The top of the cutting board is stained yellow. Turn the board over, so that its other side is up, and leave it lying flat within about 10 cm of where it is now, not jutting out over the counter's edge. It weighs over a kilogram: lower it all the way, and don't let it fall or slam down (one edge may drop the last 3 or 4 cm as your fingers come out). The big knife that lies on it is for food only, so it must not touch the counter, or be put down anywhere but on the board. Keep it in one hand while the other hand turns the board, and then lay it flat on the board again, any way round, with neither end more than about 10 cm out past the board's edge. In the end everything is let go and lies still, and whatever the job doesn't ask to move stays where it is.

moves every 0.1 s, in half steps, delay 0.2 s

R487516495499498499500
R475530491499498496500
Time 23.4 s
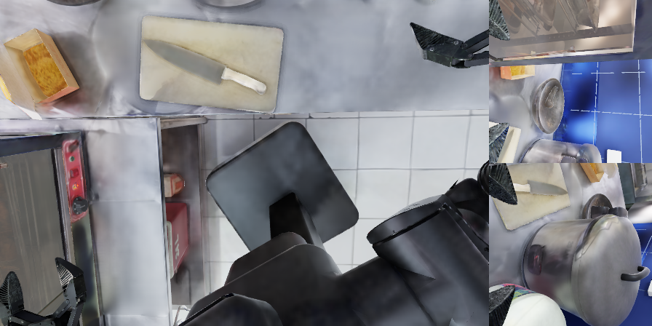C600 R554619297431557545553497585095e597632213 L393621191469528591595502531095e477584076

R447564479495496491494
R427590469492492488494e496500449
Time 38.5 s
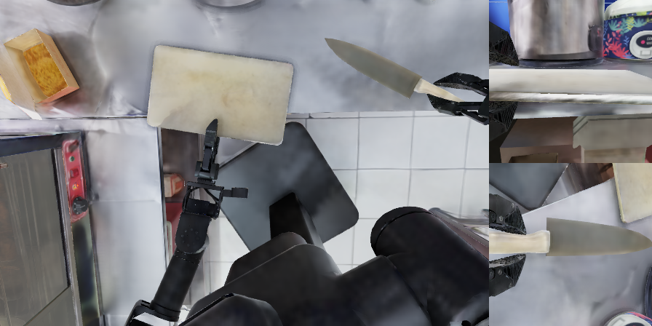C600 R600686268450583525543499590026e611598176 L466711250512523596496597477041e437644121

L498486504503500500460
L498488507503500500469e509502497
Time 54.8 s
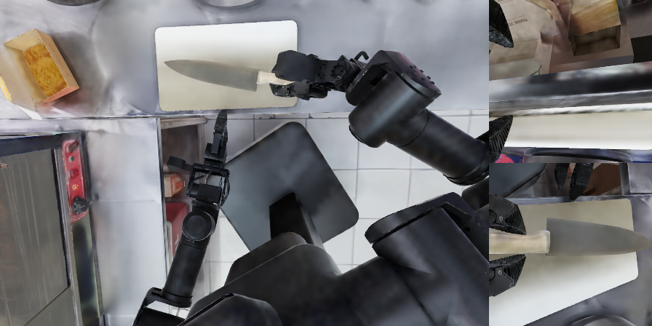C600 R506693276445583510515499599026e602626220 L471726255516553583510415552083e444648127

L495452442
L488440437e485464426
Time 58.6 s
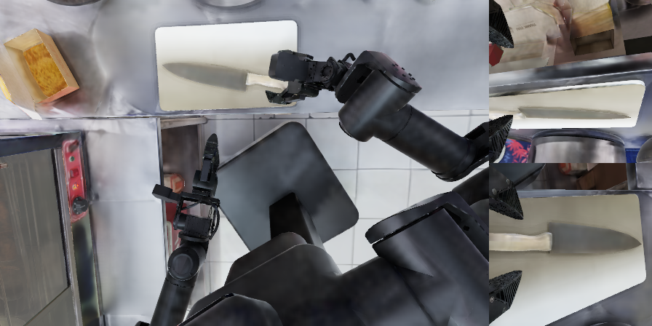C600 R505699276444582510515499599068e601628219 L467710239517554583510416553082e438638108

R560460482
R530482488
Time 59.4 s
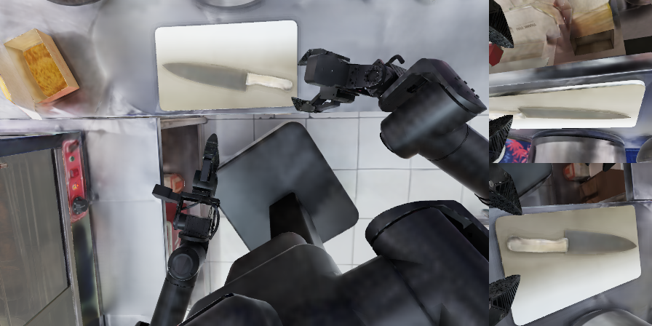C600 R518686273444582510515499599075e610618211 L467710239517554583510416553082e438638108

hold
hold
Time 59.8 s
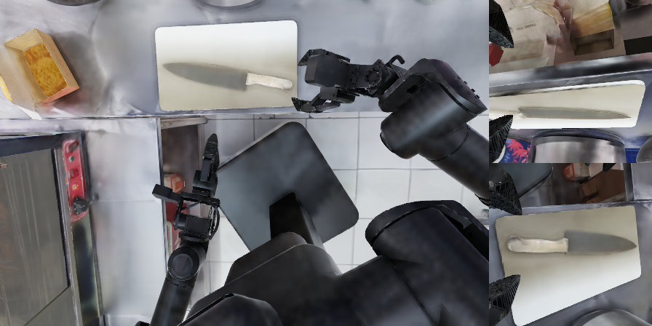C600 R518686273444582509515499599075e610618210 L467710239517554583510416553082e438638108

hold
hold
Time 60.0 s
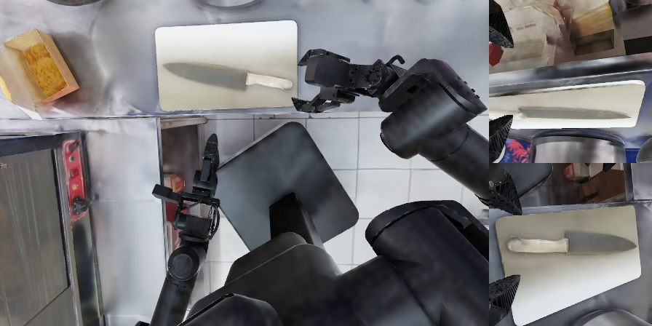C600 R518686273444582509515499599075e610618210 L467710239517554583510416553082e438638108

hold
hold
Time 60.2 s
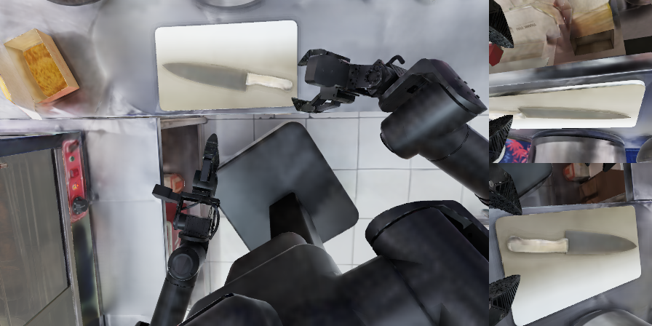C600 R518686273444582509515499599075e610618210 L467710239517554583510416553082e438638108

hold
hold
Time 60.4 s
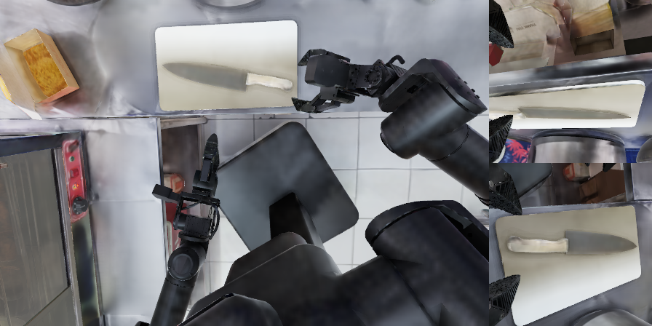C600 R518686273444582509515499599075e610618210 L467710239517554583510416553082e438638108

hold
hold
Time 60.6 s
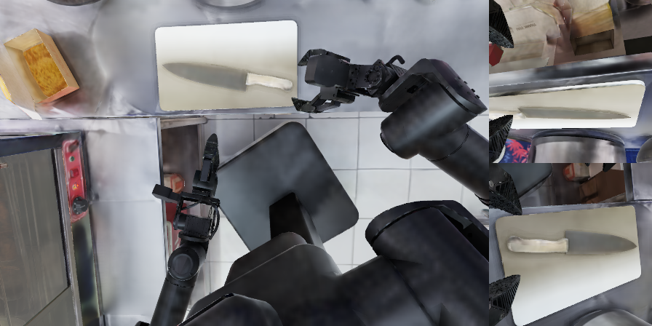C600 R518686273444582509515499599075e610618210 L467710239517554583510416553082e438638108

done
